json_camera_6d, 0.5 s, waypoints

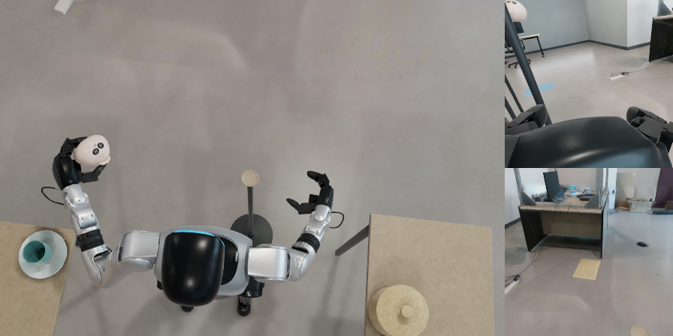R 140 53 1442, -81 -50 29, 58 -72 37, 95, tips -40 20 109, -43 132 110, -65 43 51. L -421 -42 1283, 63 -52 57, -59 -80 -8, 67, tips 11 43 121, 16 128 122, 48 54 64. Camera 2109, 0 -29 -96
{"right": {"position": [0.140, 0.053, 1.442], "rotation": [-0.023, -0.476, -0.879, 0.583, -0.721, 0.375], "gripper": 0.095, "thumb": [-0.040, 0.020, 0.109], "index": [-0.043, 0.132, 0.110], "middle": [-0.065, 0.043, 0.051]}, "left": {"position": [-0.421, -0.042, 1.283], "rotation": [-0.497, 0.291, 0.817, -0.594, -0.800, -0.077], "gripper": 0.067, "thumb": [0.011, 0.043, 0.121], "index": [0.016, 0.128, 0.122], "middle": [0.048, 0.054, 0.064]}}

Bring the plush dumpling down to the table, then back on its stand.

{"right": {"position": [0.141, 0.052, 1.442], "rotation": [-0.023, -0.475, -0.879, 0.583, -0.721, 0.375], "gripper": 0.095, "thumb": [-0.040, 0.020, 0.109], "index": [-0.043, 0.132, 0.110], "middle": [-0.065, 0.043, 0.051]}, "left": {"position": [-0.235, -0.093, 1.253], "rotation": [-0.297, 0.069, 0.952, -0.236, -0.972, -0.003], "gripper": 0.050, "thumb": [0.011, 0.043, 0.121], "index": [0.016, 0.128, 0.122], "middle": [0.048, 0.054, 0.064]}}
